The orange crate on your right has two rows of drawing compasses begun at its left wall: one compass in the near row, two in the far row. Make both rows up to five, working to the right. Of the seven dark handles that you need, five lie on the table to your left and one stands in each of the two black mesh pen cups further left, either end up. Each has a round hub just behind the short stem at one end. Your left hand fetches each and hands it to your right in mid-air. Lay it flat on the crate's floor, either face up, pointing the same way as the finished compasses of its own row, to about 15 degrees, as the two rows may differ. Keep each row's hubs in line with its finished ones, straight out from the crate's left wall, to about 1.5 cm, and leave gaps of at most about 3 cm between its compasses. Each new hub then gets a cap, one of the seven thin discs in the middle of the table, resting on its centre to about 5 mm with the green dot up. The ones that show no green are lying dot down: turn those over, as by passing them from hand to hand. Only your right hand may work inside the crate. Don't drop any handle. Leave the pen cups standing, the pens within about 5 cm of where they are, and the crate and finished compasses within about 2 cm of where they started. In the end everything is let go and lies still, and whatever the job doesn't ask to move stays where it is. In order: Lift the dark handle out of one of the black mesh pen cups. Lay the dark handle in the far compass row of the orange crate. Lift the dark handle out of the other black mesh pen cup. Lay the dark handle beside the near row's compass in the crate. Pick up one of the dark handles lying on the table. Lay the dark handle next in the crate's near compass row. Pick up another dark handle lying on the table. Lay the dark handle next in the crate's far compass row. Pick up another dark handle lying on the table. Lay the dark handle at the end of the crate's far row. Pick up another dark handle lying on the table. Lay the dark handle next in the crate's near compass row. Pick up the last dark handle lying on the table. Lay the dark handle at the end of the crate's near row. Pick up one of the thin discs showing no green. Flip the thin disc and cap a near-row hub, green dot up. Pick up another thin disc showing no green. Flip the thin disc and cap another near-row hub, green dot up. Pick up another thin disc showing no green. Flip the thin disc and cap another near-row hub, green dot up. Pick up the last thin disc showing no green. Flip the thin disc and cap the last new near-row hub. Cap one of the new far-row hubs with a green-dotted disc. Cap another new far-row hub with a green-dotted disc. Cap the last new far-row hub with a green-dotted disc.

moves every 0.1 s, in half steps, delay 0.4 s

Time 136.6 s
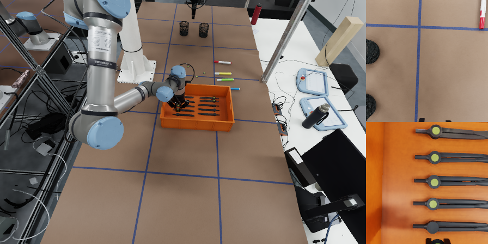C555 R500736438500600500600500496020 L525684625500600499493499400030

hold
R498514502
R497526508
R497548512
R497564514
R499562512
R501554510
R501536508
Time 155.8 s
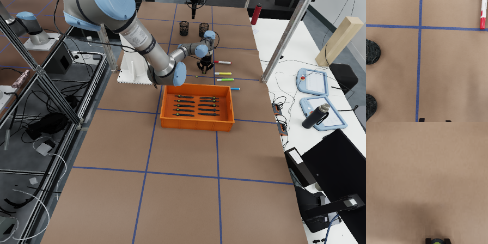C555 R549750545500600500600500496021 L525684625500600500493500400030

R513402427
R516392387
R520388348
R524386322
R525388306
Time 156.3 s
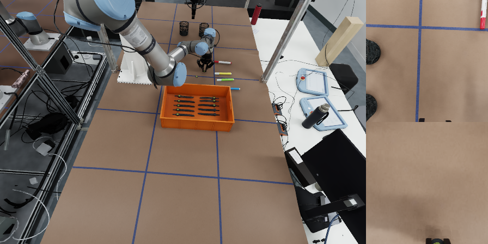C555 R549744545500600500600500496020 L525684625500600500493500400030

R524388298
R526398290
R526408286
R527430280
R527446276
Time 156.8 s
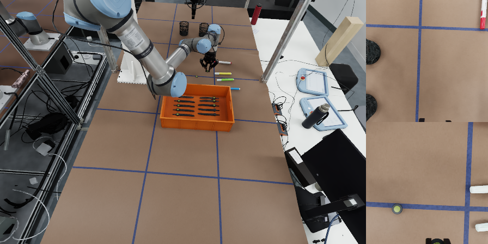C555 R553726520500600500600500496020 L525684625500600500493500400030

R527464272
R528476268
R527494270
R527508274
R522554314
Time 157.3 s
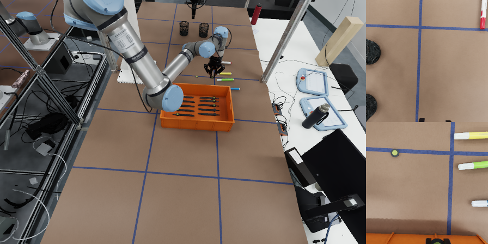C555 R557715491500600500600500496020 L525684625500600500493500400030

R518594350
R511622401
R508638437
R504620464
R499600482
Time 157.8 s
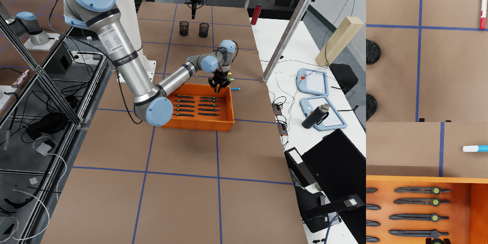C555 R561715459500600500600500496020 L525684625500600500493500400030

R499566488
R497540492
R498522494
R498512496
R500508496
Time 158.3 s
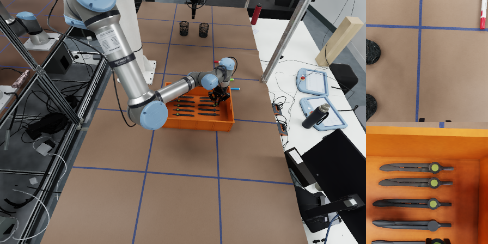C555 R562733450500600500600500496020 L525684625500600500493500400030

R500506496
R500504496
R500502496
hold
hold
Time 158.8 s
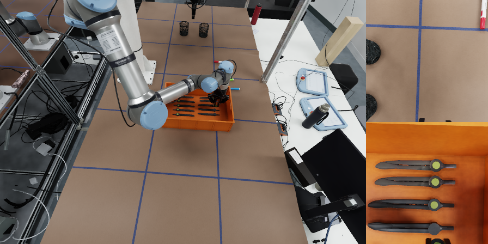C555 R562736449500600500600500496020 L525684625500600500493500400030

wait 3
R500512506
R499526510
R499546512
R499564514
R501560514
R501554510
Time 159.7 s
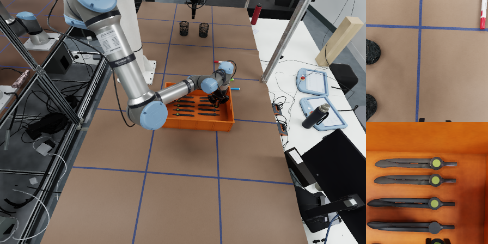C555 R562737449500600500600500496020 L525684625500600500493500400030

R501536508
R500522506
R500512504
R500506504
R500502504
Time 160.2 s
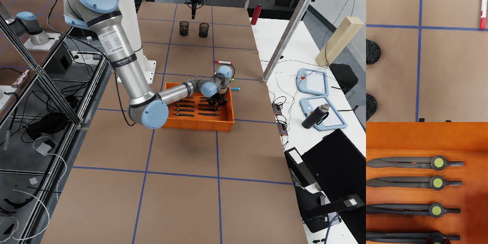C555 R562745450500600500600500496020 L525684625500600500493500400030

R500500504
hold
hold
R500498502500500500514
R500498500500500500511
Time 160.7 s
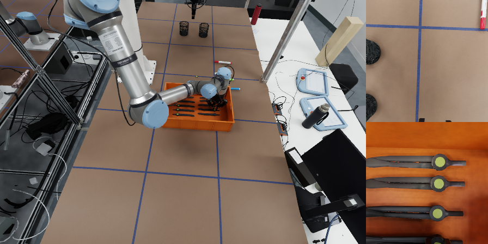C555 R562747450500600500600500496020 L525684625500600500493500400030

R500486500500500500511
R500474500500500500511
R500440500500500500510
R502410496
R500366496
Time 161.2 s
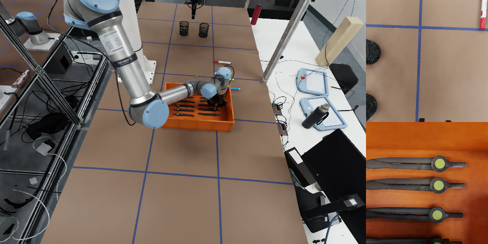C555 R562747451500600500600500496020 L525684625500600500493500400030

R500330496
R484322533
R471326570
R452370621
R439414660
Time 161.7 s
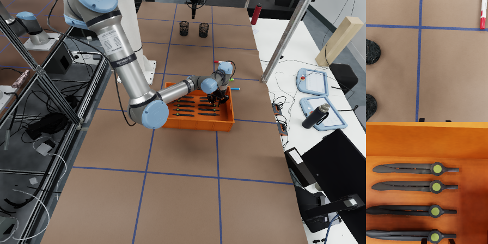C555 R562737451500600500600500496031 L525684625500600500493500400030

R428454687
R422480706
R422504708
R422520708
R425546693
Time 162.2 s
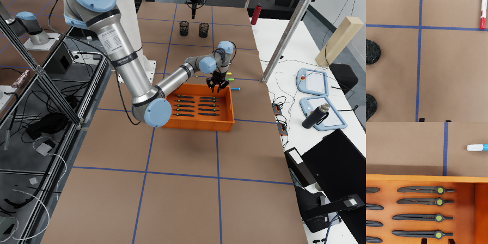C555 R557715464500600500600500496031 L525684625500600500493500400030

R430566681
R435588665
R440600654
R447604638
R452602625
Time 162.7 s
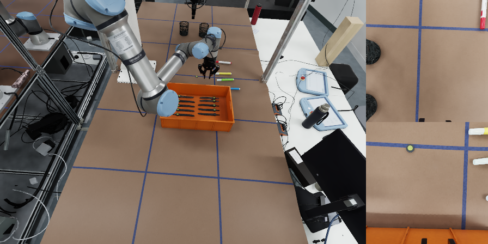C555 R546716495500600500600500496031 L525684625500600500493500400030

R463584599
R471566576
R481544549
R488526529
R495514516
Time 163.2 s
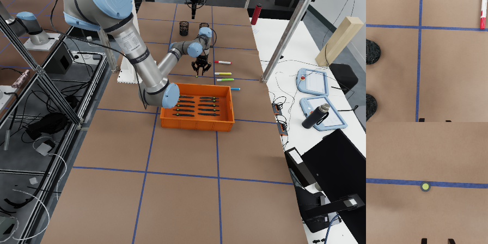C555 R536731519500600500600500496031 L525684625500600500493500400030

R497508508
R498504504
hold
hold
hold
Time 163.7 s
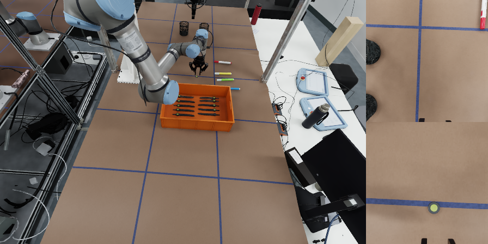C555 R534736525500600500600500496031 L525684625500600500493500400030

R500506506
R501512514
R500530536
R500546556
R500558556
R499566550
R500558534
R499548522
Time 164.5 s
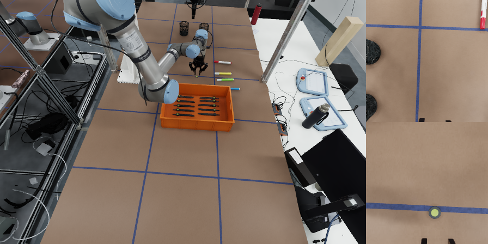C555 R534739527500600500600500496031 L525684625500600500493500400030

R501534512
R500526506
R500516502
R500510500
R500506500
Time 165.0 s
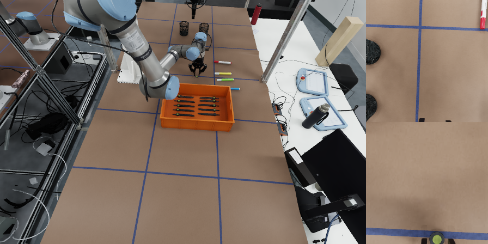C555 R534747534500600500600500496031 L525684625500600500493500400030

hold
hold
hold
R500498500500500500470
R500498500500500500470
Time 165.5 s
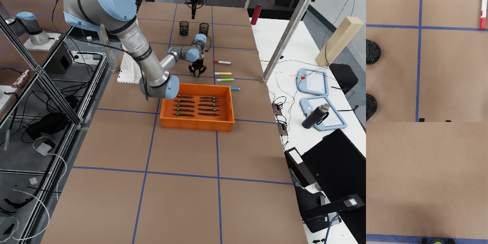C555 R534750534500600500600500496031 L525684625500600500493500400030

R500498500500500500470
hold
R500486500500500500480
R500474500500500500481
R503442488500500500481
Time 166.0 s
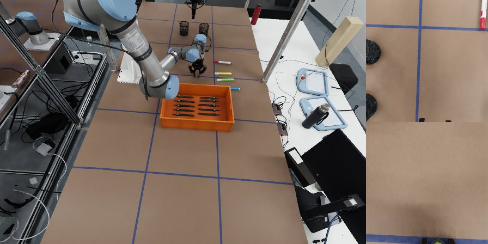C555 R534750534500600500600500496026 L525684625500600500493500400030

R508414475500500500481
R522390432
R531378394
R541370359
R547366334
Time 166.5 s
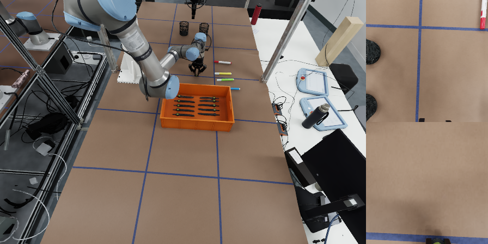C555 R534747535500600500600500496020 L525684625500600500493500400030

R550372316
R553380306
R556404294
R558424286
R561450277
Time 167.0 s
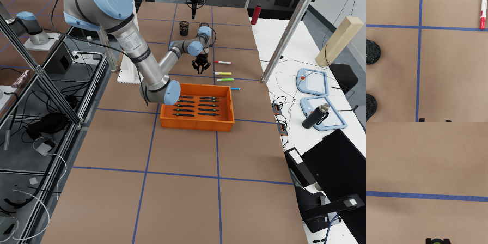C555 R539726517500600500600500496020 L525684625500600500493500400030

R563468273
R563480269
R565488269
R563500271
R561510273
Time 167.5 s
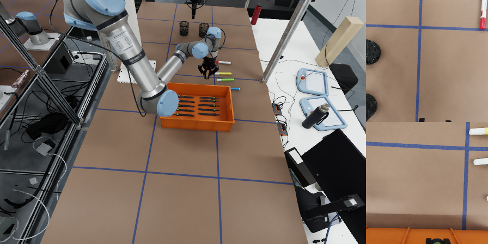C555 R547715489500600500600500496020 L525684625500600500493500400030

R551554308
R542594343
R527622394
R516640433
R507622461
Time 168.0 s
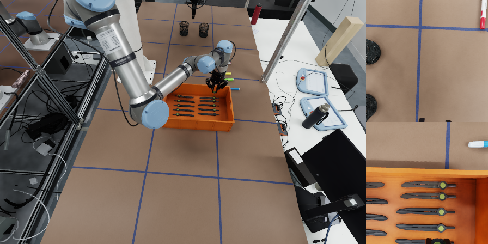C555 R557713455500600500600500496020 L525684625500600500493500400030

R501602480
R499570488
R497544492
R498526494
R498514494
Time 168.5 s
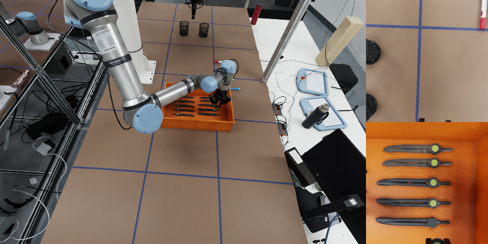C555 R562729440500600500600500496020 L525684625500600500493500400030

R498508496
R498506496
R498504496
R500502496
hold
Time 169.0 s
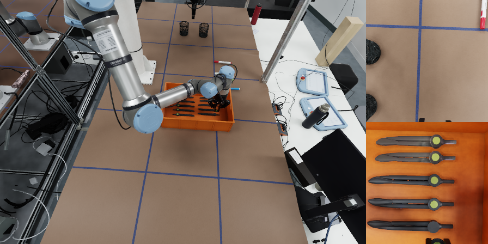C555 R562736439500600500600500496020 L525684625500600500493500400030

hold
hold
hold
R500512506
R499524512
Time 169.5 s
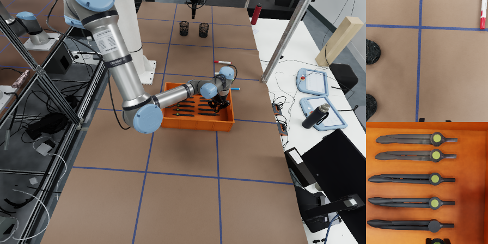C555 R561737439500600500600500496020 L525684625500600500493500400030

R499546516
R497562520
R499560518
R499554514
R501536510
R501522508
R500512506
R500506504
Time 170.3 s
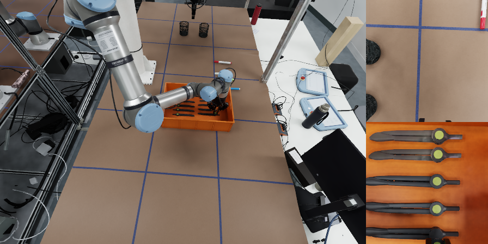C555 R561743440500600500600500496020 L525684625500600500493500400030

R500502504
R500500504
hold
R500498502500500500514
R500498502500500500511
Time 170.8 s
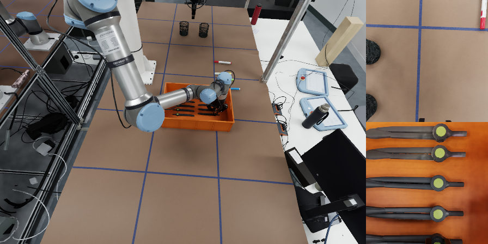C555 R561747440500600500600500496020 L525684625500600500493500400030

R500488500500500500511
R500476500500500500511
R500446500500500500510
R502416498
R498374494
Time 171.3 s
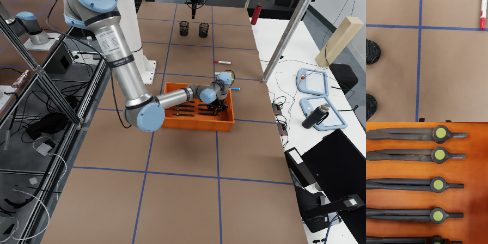C555 R561747441500600500600500496020 L525684625500600500493500400030

R493342492
R475316488
R455302483
R424304477
R398310471
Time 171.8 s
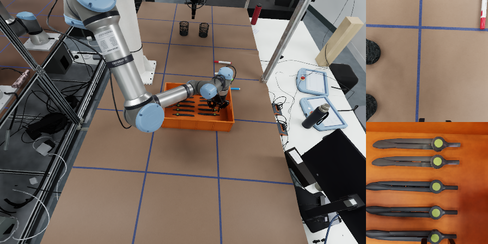C555 R561735442500600500600500496031 L525684625500600500493500400030

R375324466
R361336465
R367358467
R376376468
R402404475
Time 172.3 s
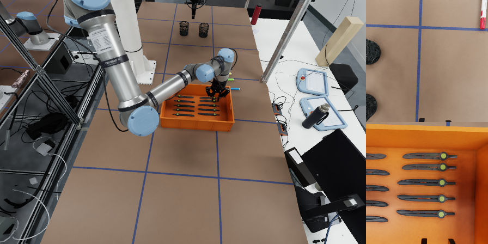C555 R553709440500600500600500496031 L525684625500600500493500400030

R426428479
R453454485
R471474490
R485486493
R492494495
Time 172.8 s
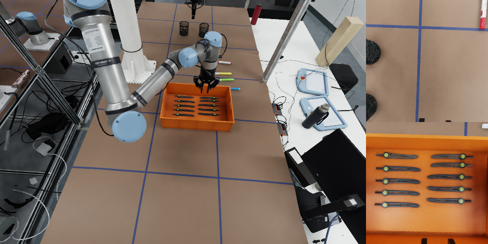C555 R535689436500600500600500496031 L525684625500600500493500400030

R496496496
R498498496
R498498496
hold
hold
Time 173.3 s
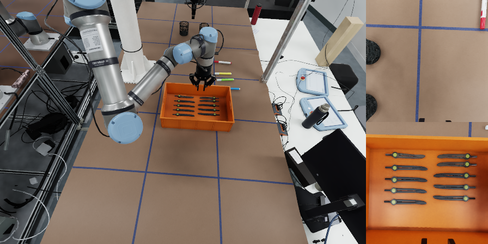C555 R531684435500600500600500496031 L525684625500600500493500400030

hold
hold
hold
hold
hold
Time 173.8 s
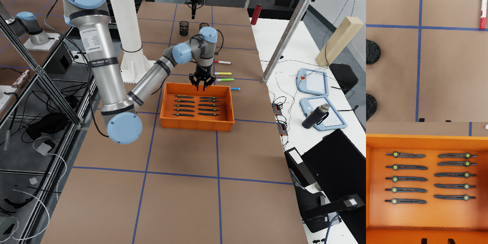C555 R530684434500600500600500496031 L525684625500600500493500400030

hold
hold
hold
hold
hold
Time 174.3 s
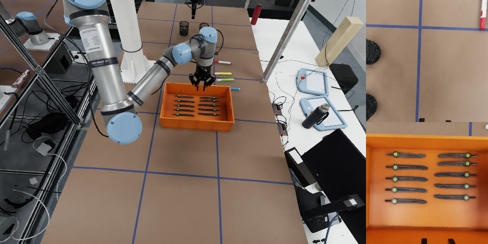C555 R530684434500600500600500496031 L525684625500600500493500400030

hold
hold
hold
hold
hold
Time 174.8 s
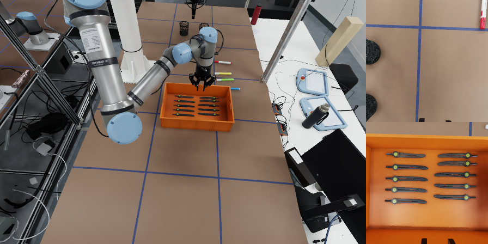C555 R530684434500600500600500496031 L525684625500600500493500400030

done
